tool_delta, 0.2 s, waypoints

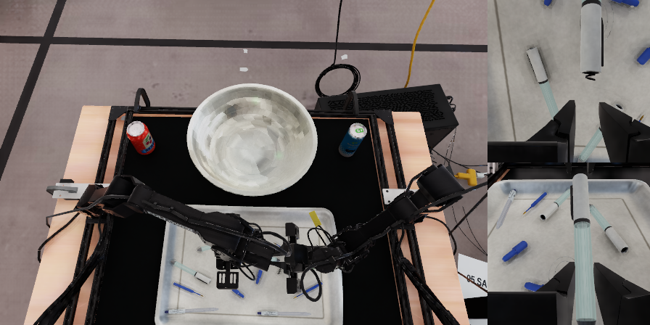R 64 954 157, -92 40 4, 3 -3 100, 13. L -38 910 160, -1 100 1, -2 1 -100, 16. Camera 1024, 0 90 43, 100 0 0

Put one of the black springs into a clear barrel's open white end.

R498500502500506500487 L500500500500500500501
